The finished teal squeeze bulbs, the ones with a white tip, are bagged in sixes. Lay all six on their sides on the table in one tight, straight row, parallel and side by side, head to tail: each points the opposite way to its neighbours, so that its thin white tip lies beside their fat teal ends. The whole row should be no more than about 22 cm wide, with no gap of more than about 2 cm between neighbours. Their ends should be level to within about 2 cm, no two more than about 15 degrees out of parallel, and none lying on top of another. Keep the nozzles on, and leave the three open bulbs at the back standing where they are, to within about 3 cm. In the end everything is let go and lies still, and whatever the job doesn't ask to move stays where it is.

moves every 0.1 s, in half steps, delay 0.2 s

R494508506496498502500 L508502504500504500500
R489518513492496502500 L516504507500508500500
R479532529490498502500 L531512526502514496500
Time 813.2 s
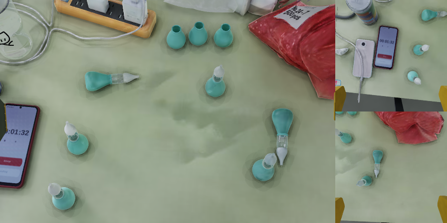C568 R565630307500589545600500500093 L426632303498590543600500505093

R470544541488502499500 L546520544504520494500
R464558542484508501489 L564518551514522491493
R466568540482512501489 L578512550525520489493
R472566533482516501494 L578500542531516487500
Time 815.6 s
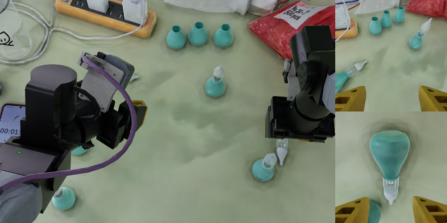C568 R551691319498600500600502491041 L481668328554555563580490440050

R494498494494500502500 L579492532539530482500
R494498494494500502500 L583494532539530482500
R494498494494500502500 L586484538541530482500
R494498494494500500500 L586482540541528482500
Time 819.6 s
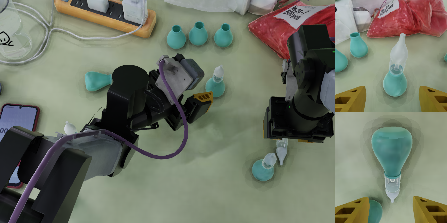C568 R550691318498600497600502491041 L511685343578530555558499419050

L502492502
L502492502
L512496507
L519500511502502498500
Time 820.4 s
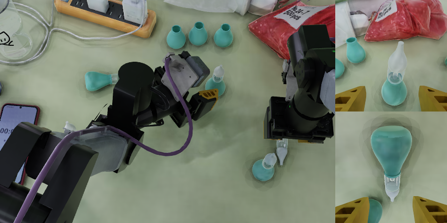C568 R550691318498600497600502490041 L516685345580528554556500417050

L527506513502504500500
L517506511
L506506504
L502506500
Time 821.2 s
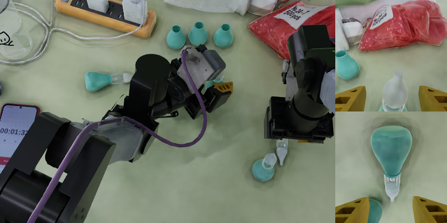C568 R550691318498600497600502490041 L522686348581526552553502415050

L498508500498500500493
L498506500
hold
hold
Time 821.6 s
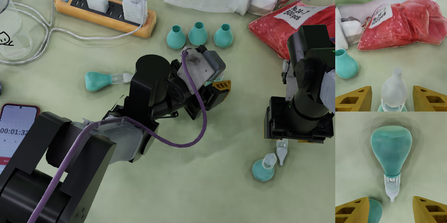C568 R550691318498600497600502490041 L522686348582526552553501415038

L498502500498498500476
L498502500498498500476
L498502500498498500487
L498502500498498500495
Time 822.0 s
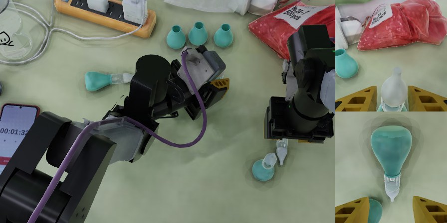C568 R550691318498600497600502490041 L522686348582526552553501415019

L498502500498498500495
L498502500498498500495
L498502500498498500505
hold
L492496494496498504500
L487490487494496506500
L482470491495494516500
L478452493497492524500
L471440489494492536500
L465432484494494544500
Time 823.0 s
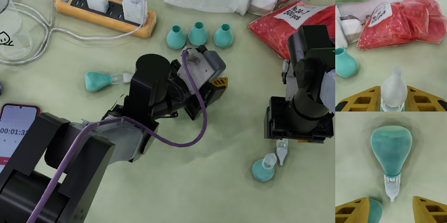C568 R550691318498600497600502490041 L521686347580531551553501415019

L455440480494494550500
L445456473491494554500
L438484465489494558500
L436500463487494559500
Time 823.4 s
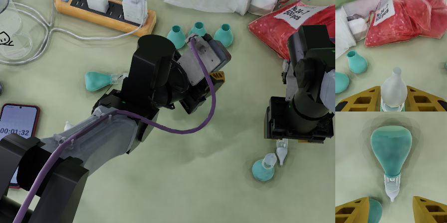C568 R550691318498600497600502490041 L517676346572546552554510416019

L436506461487494559500
L436500461487494557500
L434490463489496558500
L434484463491496558500
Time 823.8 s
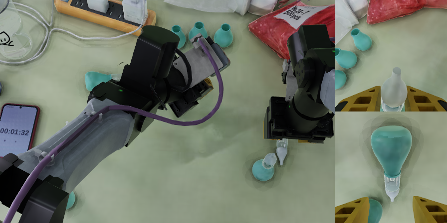C568 R550691318498600497600502490041 L510680342557566549551518416019

L432492463489496558500
L430504458485496559500
L428506458485496561500
L426508458485496561500
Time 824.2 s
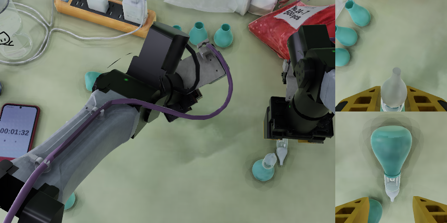C568 R550691318498600497600502490041 L504681339538581545547526415019

L424510458483496563500
L420516456481494565500
L418518456481494565500
L416522452481494567500
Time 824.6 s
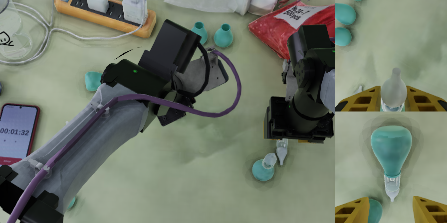C568 R550691318498600497600502490041 L498680336518589543541533415019

L412524452481494567500
L412522456481494565500
L415530468481496563500
L421536478483496559500
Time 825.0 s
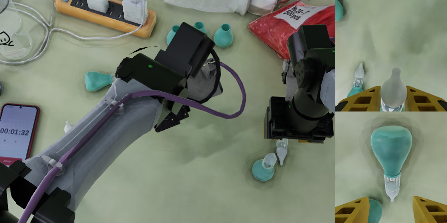C568 R550691318498600497600502490041 L491683332495593538534537413019

L437528483486498549500
L447524487486498537500
L456516492487496529500
L460512496489496523500
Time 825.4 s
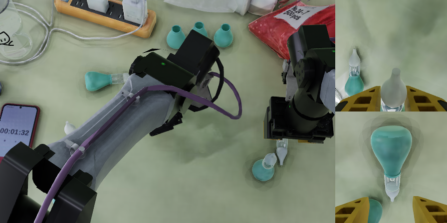C568 R550691318498600497600502490041 L485689332478592533529539412019

L460514494487496523500
L458514490487496521500
L461508488489496521500
L463506488489496517500
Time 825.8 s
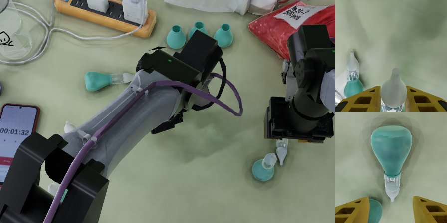C568 R550691318498600497600502490041 L486692334475591532528538412019

L466504490491496516500
L470506493491498514500
L470506491491498514500
L468504490491498514500
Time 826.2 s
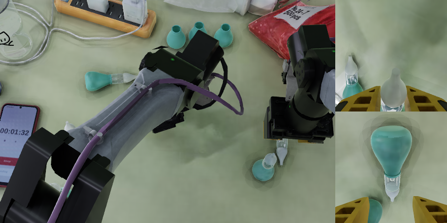C568 R550691318498600497600502490041 L486694334475591532528538412019

L470500491493496512500
L470498491493498512500
L470498491493498512500
L470498491493498512500
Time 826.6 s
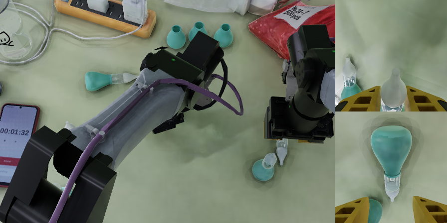C568 R550691318498600497600502490041 L486694334474592531527538412019

L469498488493496514500
L469498488491496514500
L469498488491498514500
L468498490493498512500
L469498488493498514500
L469500486491496514500
L467500486491498514500
L469500488491498514500
L469498488493498514500
L469498488493498514500
L469498488493496514500
L467498486491496514500
L469498488491498514500
R500512500496500500500 L464506490491496514500
R500524500492500500500 L460514490489496515500
R500538500486500499500 L452520494487492515500
R502544500484500501500 L444522497487490515500
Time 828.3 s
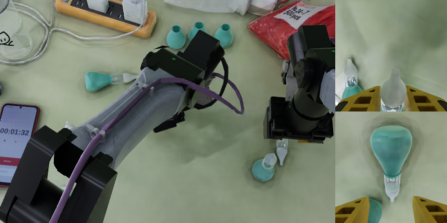C568 R550693318498600495600501490041 L486695335474592531527538412019

R502540502486500501500 L444516499489490515500
R502536500488500499500 L450510498489492513500
R502528500490500500500 L460506494491496514500
R502522500492500500500 L466504490491496514500
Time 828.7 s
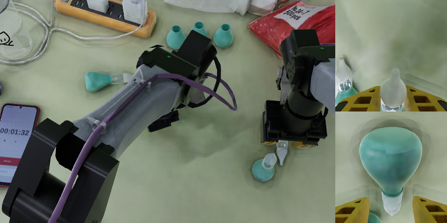C568 R550700318499599486600500490041 L483698336472592528530536412019

R502518502 L471502487491498514500
R502516500494500500500 L473500487491498514500
R502514498 L473498487491498512514
R502514498 L473498487491498512508
